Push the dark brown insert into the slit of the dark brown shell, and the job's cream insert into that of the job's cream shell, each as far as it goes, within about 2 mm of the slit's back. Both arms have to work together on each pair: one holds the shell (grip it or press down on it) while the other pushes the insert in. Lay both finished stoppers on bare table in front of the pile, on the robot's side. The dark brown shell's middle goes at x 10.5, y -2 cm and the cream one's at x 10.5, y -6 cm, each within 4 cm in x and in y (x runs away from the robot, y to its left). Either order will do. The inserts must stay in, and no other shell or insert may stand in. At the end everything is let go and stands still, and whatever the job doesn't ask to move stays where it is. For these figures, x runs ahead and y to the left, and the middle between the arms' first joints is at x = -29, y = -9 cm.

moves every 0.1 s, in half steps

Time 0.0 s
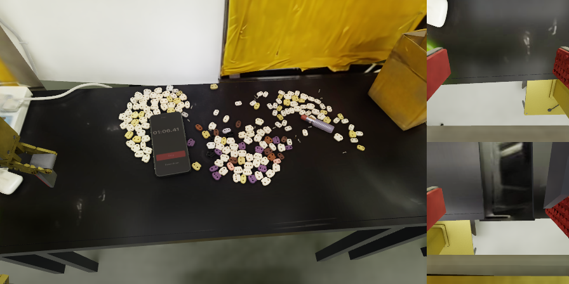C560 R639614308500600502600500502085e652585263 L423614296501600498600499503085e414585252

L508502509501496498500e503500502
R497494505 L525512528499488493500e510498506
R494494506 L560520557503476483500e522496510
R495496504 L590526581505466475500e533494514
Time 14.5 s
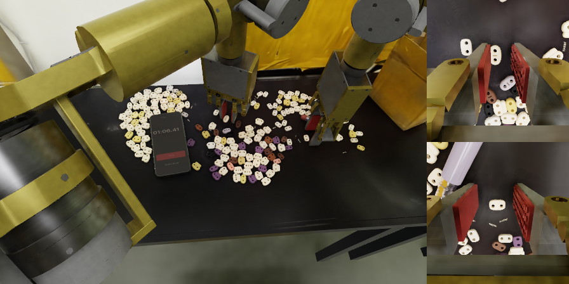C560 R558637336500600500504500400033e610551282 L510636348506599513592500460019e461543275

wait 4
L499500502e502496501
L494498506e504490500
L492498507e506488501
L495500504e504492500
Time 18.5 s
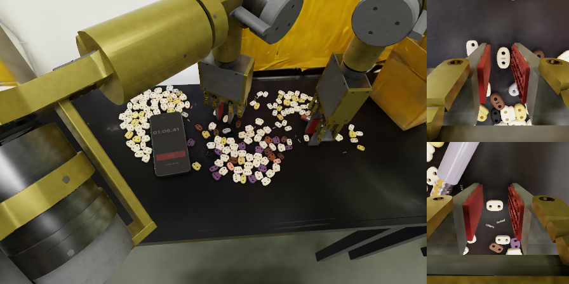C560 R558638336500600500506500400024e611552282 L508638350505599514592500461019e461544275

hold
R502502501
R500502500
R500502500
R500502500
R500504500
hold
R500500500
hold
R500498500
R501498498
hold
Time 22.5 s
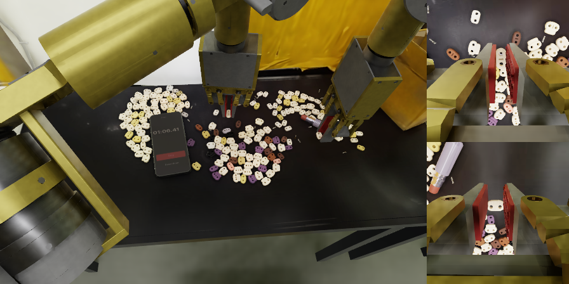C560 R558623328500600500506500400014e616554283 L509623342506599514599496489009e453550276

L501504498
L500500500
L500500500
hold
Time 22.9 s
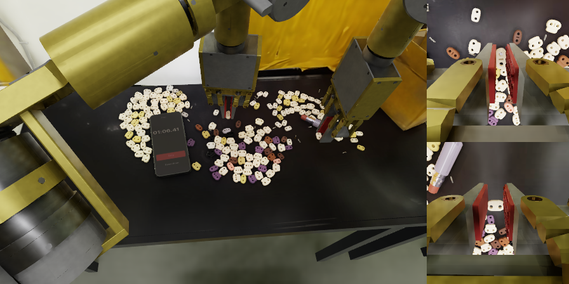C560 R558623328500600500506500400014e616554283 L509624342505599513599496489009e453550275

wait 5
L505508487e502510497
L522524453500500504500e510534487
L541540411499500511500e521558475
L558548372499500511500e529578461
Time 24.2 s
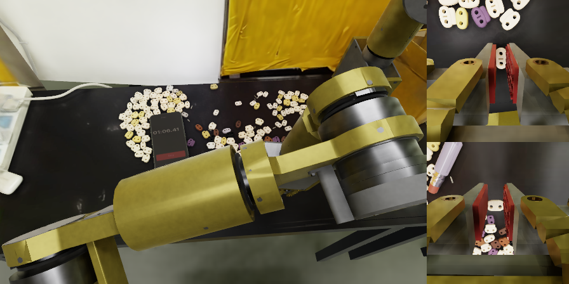C560 R558623328500600500506500400014e616554283 L526634301499599514600502493009e462574262

L528500426499498493500e511534467
L512500470e503514486
L503500495
hold
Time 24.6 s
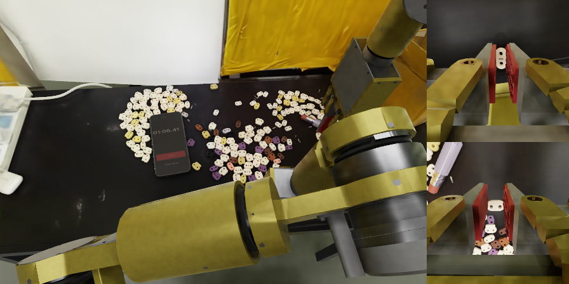C560 R558623328500600500506500400014e616554283 L530634291502599514600499494009e463578257

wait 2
L500502500
L500504500
L500506500
L498506499
L498504499e510510487
L500504500e511510485
L501506498
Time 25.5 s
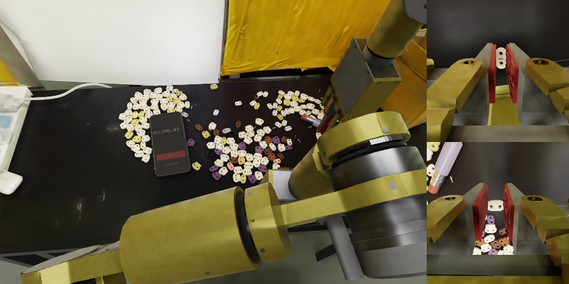C560 R558623328500600500506500400014e616554283 L530635291502599514600499494009e464580256

L500506500
L500506500
L500506500
L500504500
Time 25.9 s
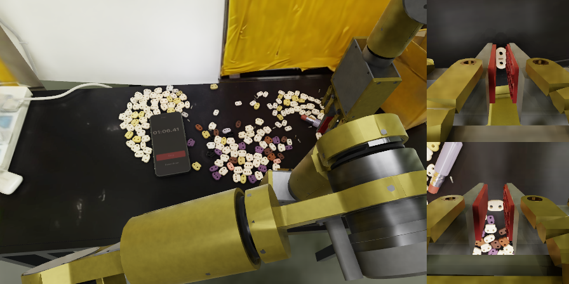C560 R558623328500600500506500400014e616554283 L530636291502599514600499494009e464581255

L500504500e508506491
L500506500e509508489
L501506498
L498504499
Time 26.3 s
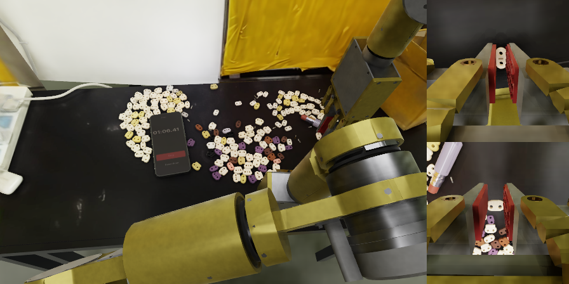C560 R558623328500600500506500400014e616554283 L530637291502599514600499494009e464582254

L500502500
L500502500
L500504500
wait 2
L500502500
L500504500
hold
L500504500
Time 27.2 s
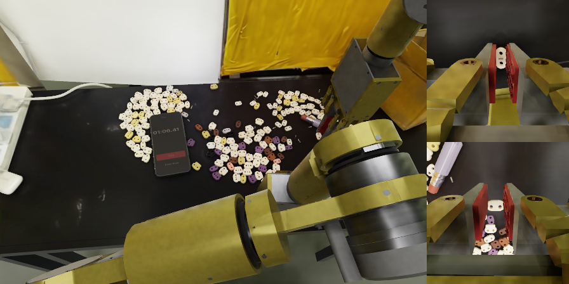C560 R558623328500600500506500400014e616554283 L530638291502599514600498494009e464582254

hold
hold
L500502500
L500504500
L500504500
L500500500
hold
L500500500
L498498499
L498496499
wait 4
L500500500500500500514
L500500500500500500512
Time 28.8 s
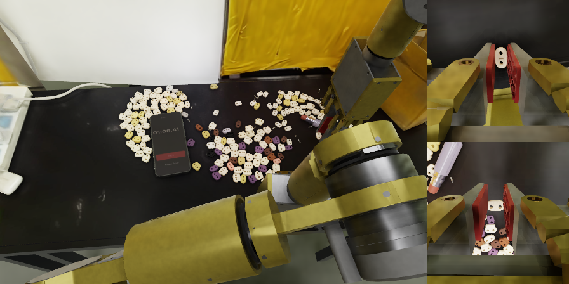C560 R558623328500600500506500400014e616554283 L530638291502599514600498494014e464582254

L500500500500500500510
hold
hold
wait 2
L500486500
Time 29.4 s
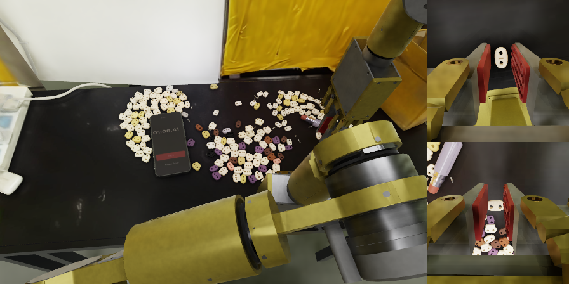C560 R558623328500600500506500400014e616554283 L530638291502599514600499494019e464582254

L501472498
L502480501500462496500
L501494503499424490500
L500500500500418488500
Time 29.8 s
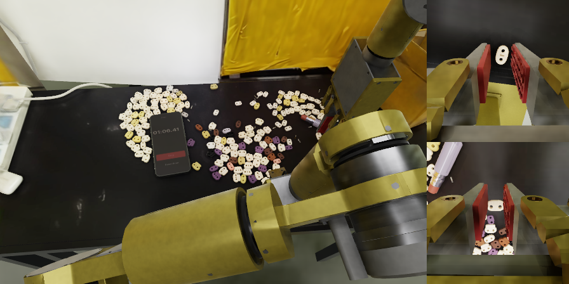C560 R558623328500600500506500400014e616554283 L529635291502599514595494531019e464580255

L500500500500420488500
L500500500500418488500
L500500500500418488500
L500500500500418488500
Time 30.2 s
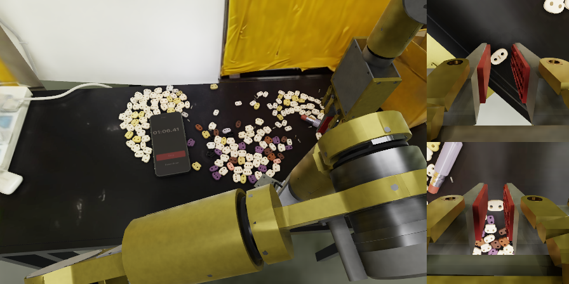C560 R558623328500600500506500400014e616554283 L529635291502599514555487582019e464581255

L500500500500418488500
L496500500492448486500
L491502500488480481500
L490504501490488485500
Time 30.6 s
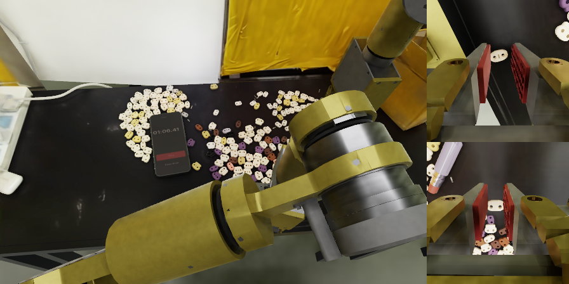C560 R558623328500600500506500400014e616554283 L528635291508599510523489597019e462583254

L491504500491490488500
L491502500492488486500e488524481
L489502499492488486500e487524479
L495502497492492491500
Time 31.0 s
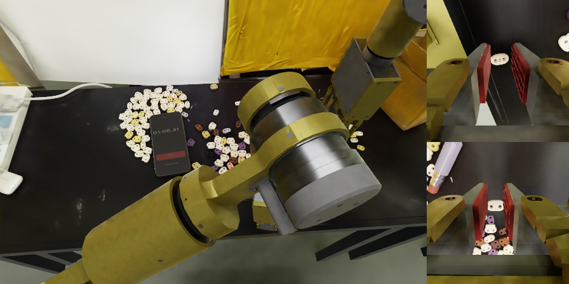C560 R558623328500600500506500400014e616554283 L527635291517598505515492599019e459587251

L494502499492494491500
L493502501494492490500
L493502501494492490500
L494502499493494492500
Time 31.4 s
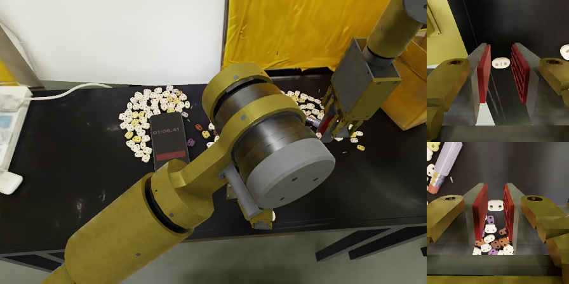C560 R558623328500600500506500400014e616554283 L526635291524597500509497600019e455590249

L495502502494494494500
L496502500497494494500
L500502500e483500506
L503502499e486494513
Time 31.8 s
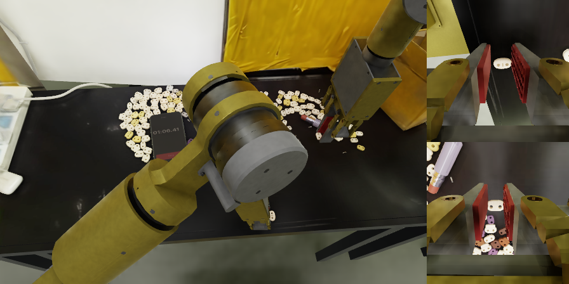C560 R558623328500600500506500400014e616554283 L526636290528596499506500600019e453591249

L502500501
L504502500
L504502500
L504502500
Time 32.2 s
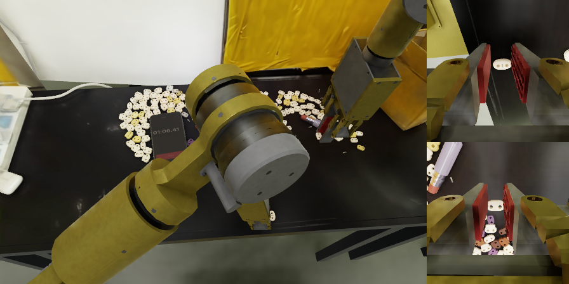C560 R558623328500600500506500400014e616554283 L526636290528596499506500600019e452590249

L504502500
L504500500
hold
hold
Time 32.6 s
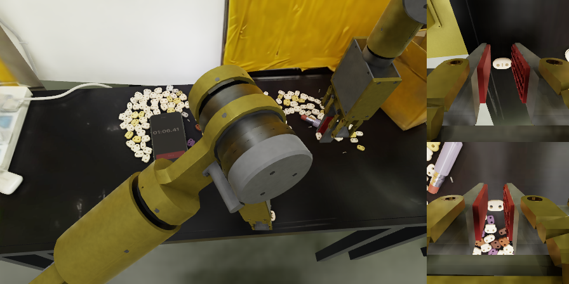C560 R558623328500600500506500400014e615555282 L526637290528596499506500600019e453590249

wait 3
R493510484e494514494
R474532440500502496500e480550475
R452550390498504495500e460586450
R435550362500508500500e452602427
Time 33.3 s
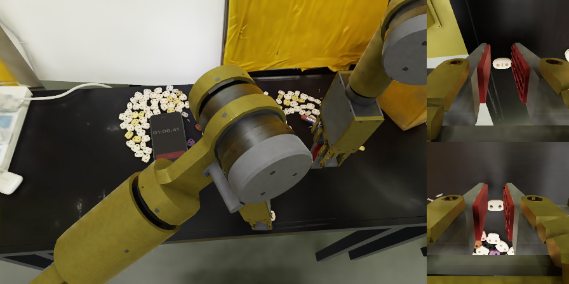C560 R552631312503600501502501400014e611566276 L526637290528596499506500600019e453590249

R432536356500514504500e453600416
R445516375498516508500e458580419
R465504420498510508500e473550446
R485502466e490520476
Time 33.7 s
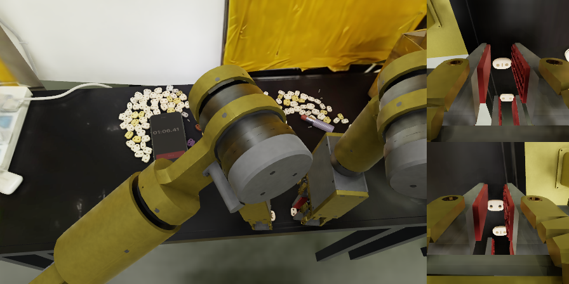C560 R542635290499600500493499400014e603581262 L526637290528596499506500600019e453590249

R497500494
R500500500
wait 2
R488506500500498500500e499494506
R469514501500492500500e497480517
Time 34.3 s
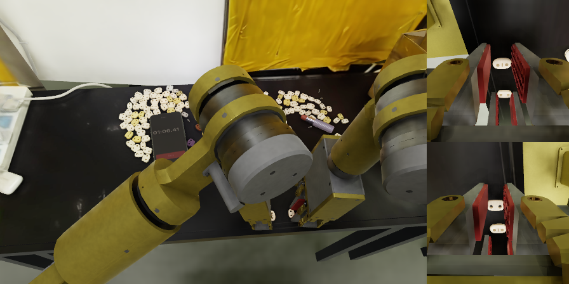C560 R540636290499600500495500400014e603580262 L526637290528596499506500600019e453590249

R470516504500492500500e496478519
R489508503e500490509
hold
hold
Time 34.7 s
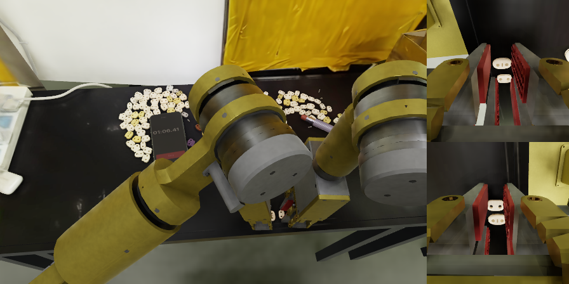C560 R537637291498600500497500400014e602578264 L526637290528596499506500600019e453590249

hold
hold
L503502499500500500480
L503504499500500500480
L503504499499500502489
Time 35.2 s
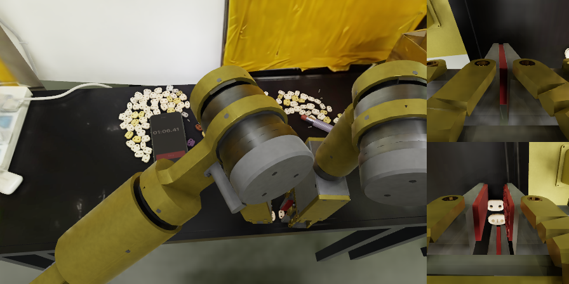C560 R537637291498600500497500400014e602578264 L527637290528596499506500600000e453590249

L504502500
L504502500
L503504499
L503504499
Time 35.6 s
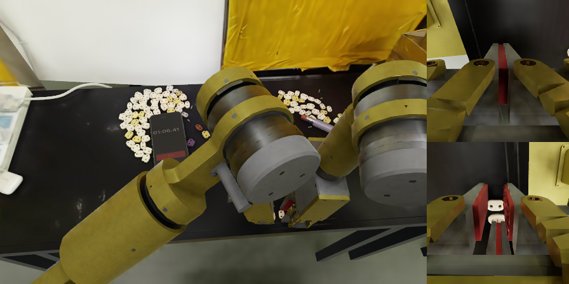C560 R537637291498600500497500400014e602578264 L528638290527596499506500600000e454590250

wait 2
L500502500
hold
L500504500
hold
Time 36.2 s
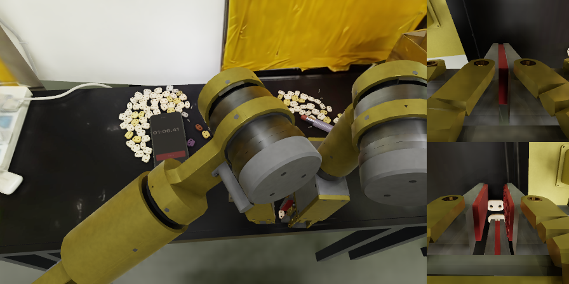C560 R537637291498600500497500400014e602578264 L528638291527596499506500600000e454590250

hold
L500502500
L500504500
hold
L500504500
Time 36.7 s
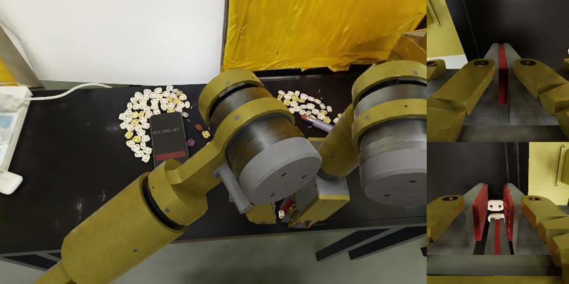C560 R537637291498600500497500400014e602578264 L528638291528596499506500600000e454590249

L500500500
L500500500
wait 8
R498500499
R497502501
R496502500
R497502498
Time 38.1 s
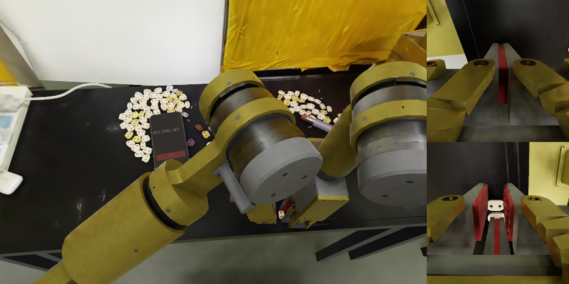C560 R537638291499600500497500400014e602578264 L529638291528596499506500600000e454590249

R497502498
R497502498
R496502500
hold
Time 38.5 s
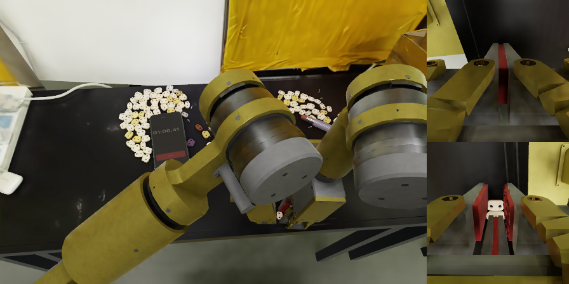C560 R536638290499600500497500400014e602577264 L529638291528596499506500600000e454590249

R497500501
R496500500
hold
R497500501
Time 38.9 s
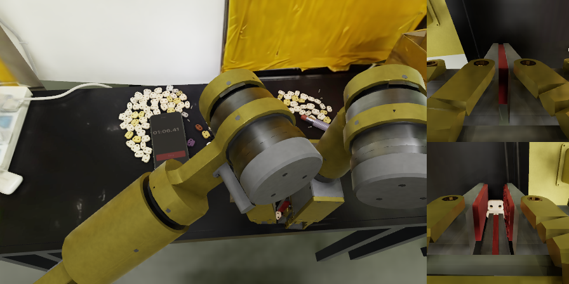C560 R535638290499600500497500400014e602577265 L529638291528596499506500600000e454590249

R496500500
hold
R496500500
R496500500
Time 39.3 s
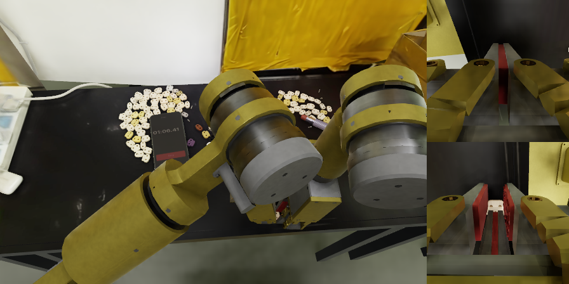C560 R535638290499600500497500400014e602576266 L529638291528596499506500600000e454590249

hold
R496500500
R496500500
R497500501
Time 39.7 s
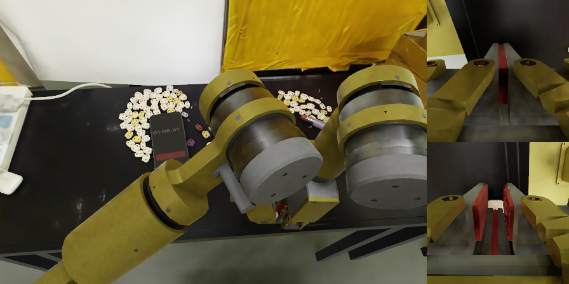C560 R534638290499600500497500400014e602575266 L529638291528596499506500600000e454590249

hold
hold
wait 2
R500500500500500500514
R500500500500500500507
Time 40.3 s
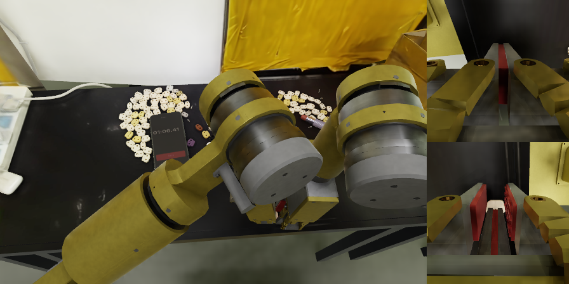C560 R534638290499600500497500400020e602575266 L528638291528596499506499600000e454590249

hold
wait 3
R504500500
R509500500
R510500499
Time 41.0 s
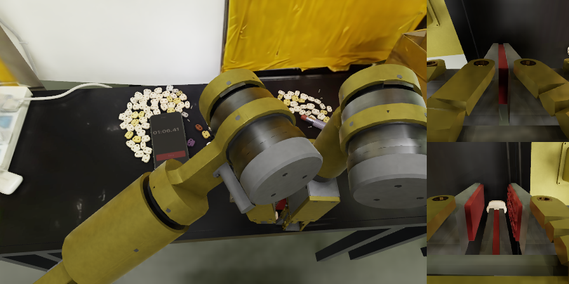C560 R534638291498600500497500400022e602575267 L528638291528596499506499600000e454590249

R509500500
R507502499
R505502498
R502500501500500500478
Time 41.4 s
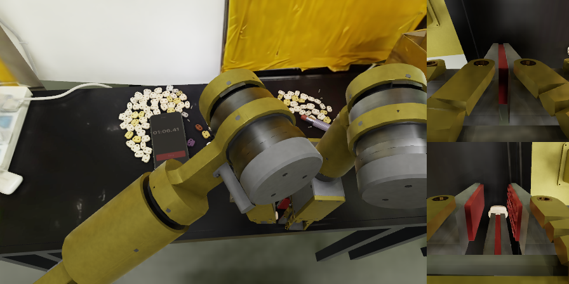C560 R536638291498600500497500400017e604576267 L528638291528596499506499600000e454590249

R502500501500500500478
R500500500500500500489
hold
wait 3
R496500500
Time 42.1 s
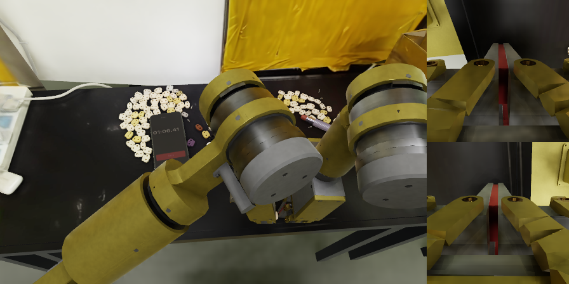C560 R536638291498600500497500400000e604576267 L528638291528596499506499600000e454590249

R495500502
R496500500
hold
R496500500
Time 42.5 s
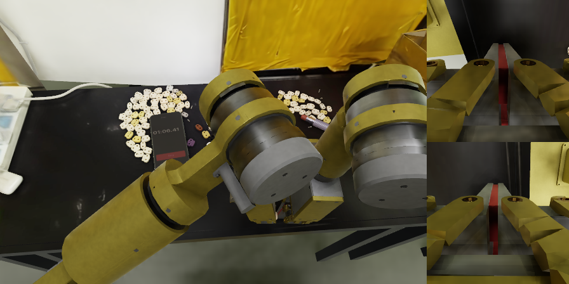C560 R535638291499600500497500400000e603575267 L528638291528596499506499600000e454590249

R496500500
hold
R497500501
R496500500
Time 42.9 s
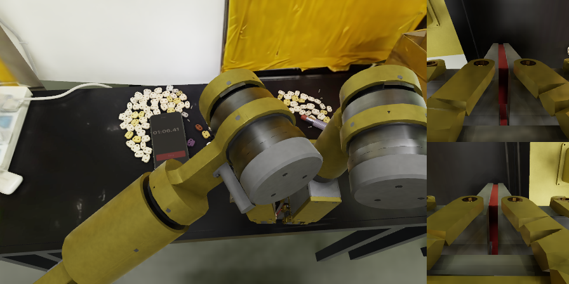C560 R535638290499600500497500400000e602575266 L528638291528596499506499600000e454590249

hold
R495500502
R493500501
R496498500
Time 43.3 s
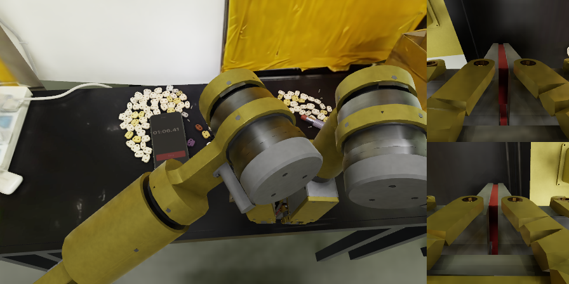C560 R534638290500600500497500400000e602575267 L528638291527596499506499600000e454590249

R496498500
R495500502
R497500501
R497500501
